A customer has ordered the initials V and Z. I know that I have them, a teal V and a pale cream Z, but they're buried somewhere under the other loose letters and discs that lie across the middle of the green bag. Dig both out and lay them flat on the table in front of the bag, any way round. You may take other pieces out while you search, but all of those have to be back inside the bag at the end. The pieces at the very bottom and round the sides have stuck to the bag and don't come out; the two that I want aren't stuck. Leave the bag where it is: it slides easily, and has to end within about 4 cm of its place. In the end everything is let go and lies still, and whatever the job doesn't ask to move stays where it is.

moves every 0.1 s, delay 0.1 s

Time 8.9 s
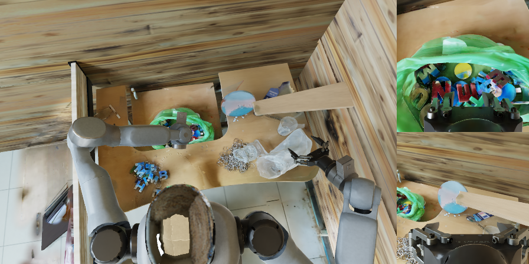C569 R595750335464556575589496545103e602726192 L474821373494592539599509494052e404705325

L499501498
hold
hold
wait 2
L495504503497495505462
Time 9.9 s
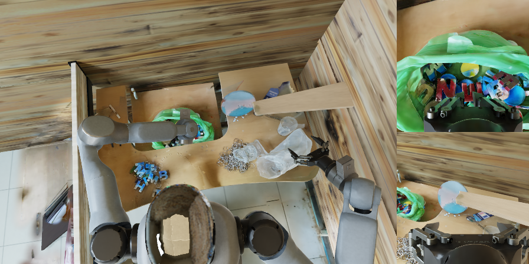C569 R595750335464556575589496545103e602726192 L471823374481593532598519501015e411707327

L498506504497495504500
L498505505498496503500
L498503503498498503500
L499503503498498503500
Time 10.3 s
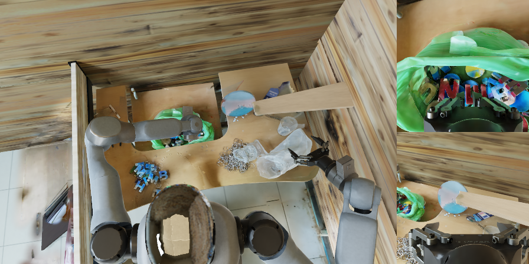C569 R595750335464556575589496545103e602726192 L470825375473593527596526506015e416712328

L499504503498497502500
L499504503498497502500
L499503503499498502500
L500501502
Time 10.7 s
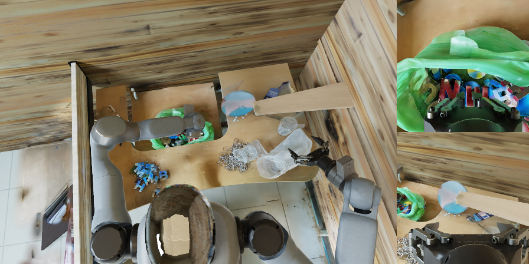C569 R595750335464556575589496545103e602726192 L469826376470592524595529509015e418713329

L500501500e500505499
Le499505499
hold
hold
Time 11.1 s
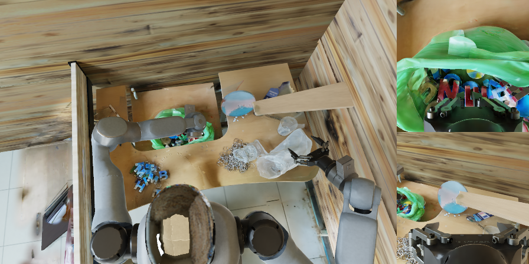C569 R595750335464556575589496545103e602726192 L469827376469592524595529509015e419715329

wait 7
L499503501
L498507501
L498508501
L498507500
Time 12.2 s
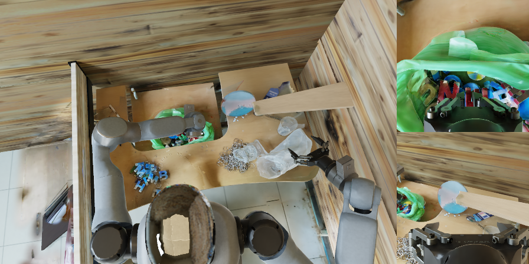C569 R595750335464556575589496545103e602726192 L469828377469592524595529509015e419715328

L499503500500500500484
L500501500500500500484
L501501500500501500491
L501501500500501500491
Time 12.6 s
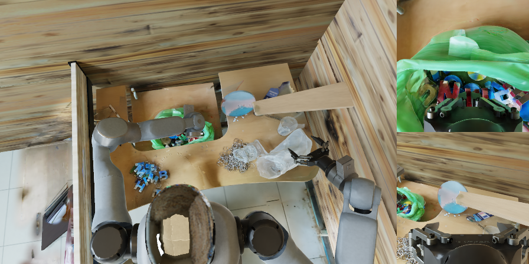C569 R595750335464556575589496545103e602726192 L468829377469592524595529509009e419716328

L500501499500500500491
L500499502
L499497504
L499497505
L500497505
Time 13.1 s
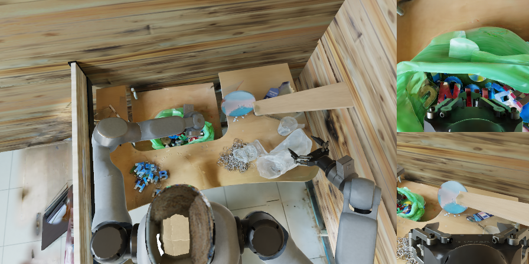C569 R595750335464556575589496545103e602726192 L468829378469592524595529509009e419716328

L501498505
L502497506
L502497506
L502497505
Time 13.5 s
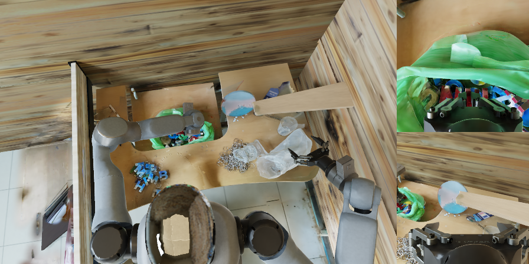C569 R595750335464556575589496545103e602726192 L467828380469592523595530509009e419716328

L502498503
L503499502
L503499501
L503499500
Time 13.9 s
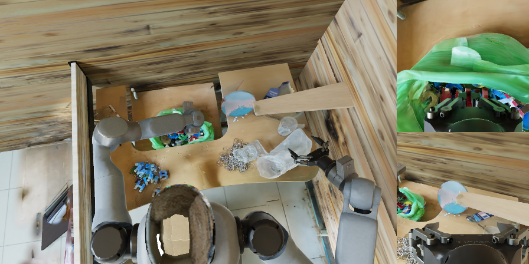C569 R595750335464556575589496545103e602726192 L467828381469592524595529509009e419715328

hold
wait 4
L499500505505504496491
L499500510511507491491
L493503510513508490491
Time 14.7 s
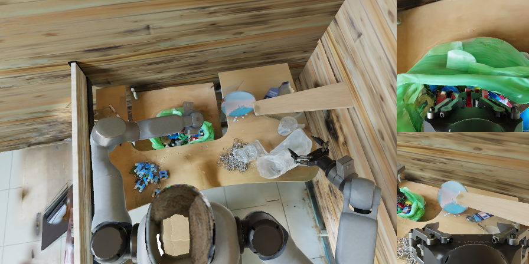C569 R595750335464556575589496545103e602726192 L469827383475592530597524507009e416715328

L496505509513509490491
L496507509512508490491
L495509509512508490491e475496489
L495511504506504494491e490494496
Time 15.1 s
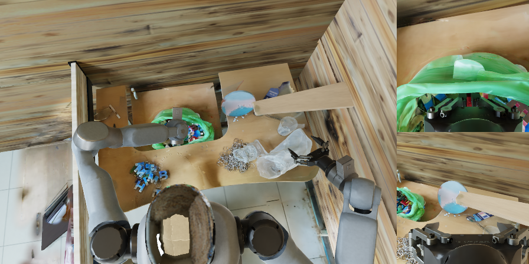C569 R595750335464556575589496545103e602726192 L468829389495587550600507498009e403714324

L494509501
L499503503501500500514
L498502501500500501506
L497503499
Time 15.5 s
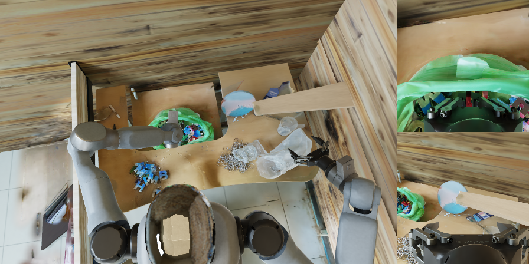C569 R595750335464556575589496545103e602726192 L467831390499585553600504496013e401713323

L498502500
L497501501
L497501500
L498495497
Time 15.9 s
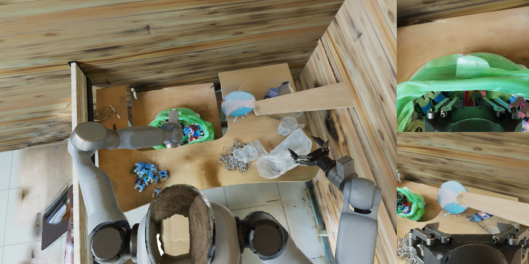C569 R595750335464556575589496545103e602726192 L467831390498585552600504496015e401712323

L499490494
L506485483496500501532
L512484476493499502532e509481506
L514485480494500502524e511483507
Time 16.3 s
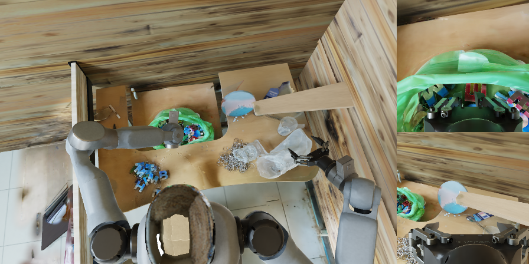C569 R595750335464556575589496545103e602726192 L467828385496587548600506497032e401710323

L511489484495501503507
L507494484494500503500
L510493486495500502500
L507494489496500501500
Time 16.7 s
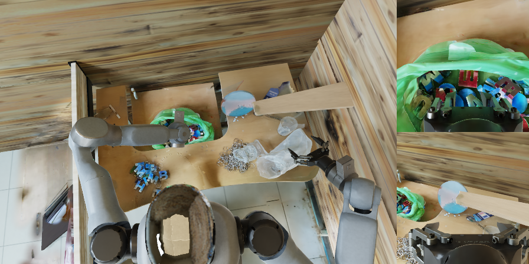C569 R595750335464556575589496545103e602726192 L471824378492591541599510496046e405706325

L506495491497500501500
L505497493497500501500
L506498494496500501500e501508500
L503498496497499502500e499511499
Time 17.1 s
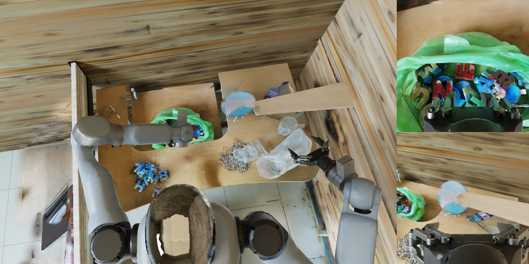C569 R595750335464556575589496545103e602726192 L473823374490593536599512496046e407705326

L502499496497499501500
L502500496497500501500
L503499497497500501500
L503499497
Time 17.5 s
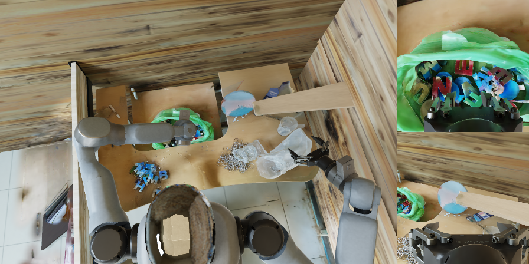C569 R595750335464556575589496545103e602726192 L474823372488594532599514496046e407708326

L501499500e499507499
Le498507499
hold
hold
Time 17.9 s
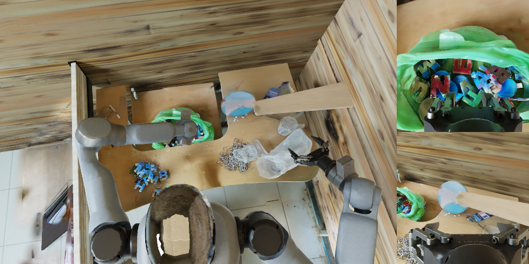C569 R595750335464556575589496545103e602726192 L474822372488594531599515496046e407709326

hold
hold
hold
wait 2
L497506503501492503482
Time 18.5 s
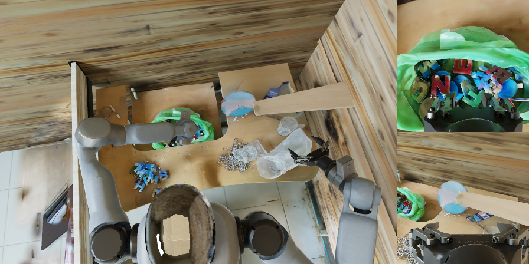C569 R595750335464556575589496545103e602726192 L474822372487594531599514496046e409710326

L496512505503484505482
L499515506504482505486
L497514507504481506500
L498513509504481506500
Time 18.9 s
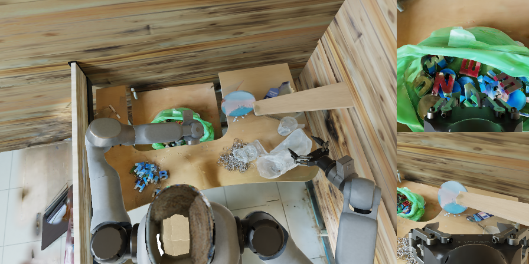C569 R595750335464556575589496545103e602726192 L472827374474592531596521518029e415715328

L500513509504482505500
L499511507503489503500
L499510504501496501500
L498505501500500500481
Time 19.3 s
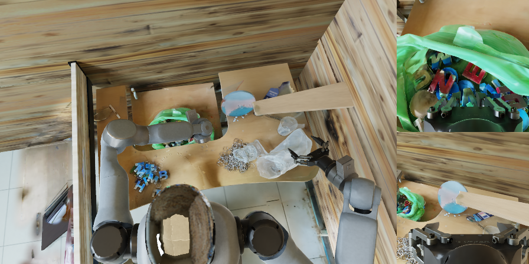C569 R595750335464556575589496545103e602726192 L472831376463588529589525537028e425720329

L501502500500500500481
L501500500500500500487
L501500500500500500490
L502500499500500500490
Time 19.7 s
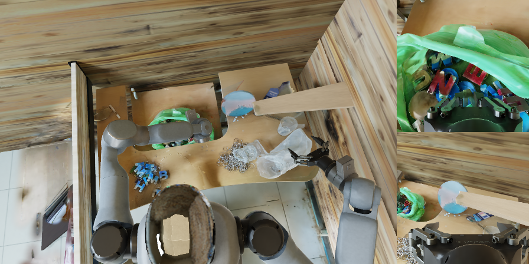C569 R595750335464556575589496545103e602726192 L471832377463588529589525537020e425721329

L502500499500500500490
L498498502
L493495505
L492490506
L496487506
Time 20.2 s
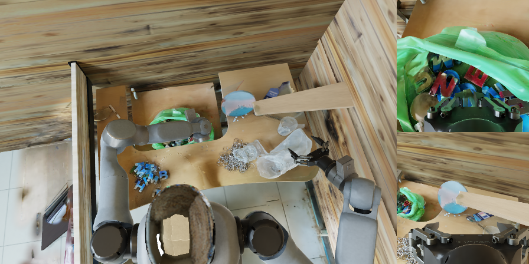C569 R595750335464556575589496545103e602726192 L470831378463588529589525537020e425720329

L501481501
L502476498
L504473493
L505472490
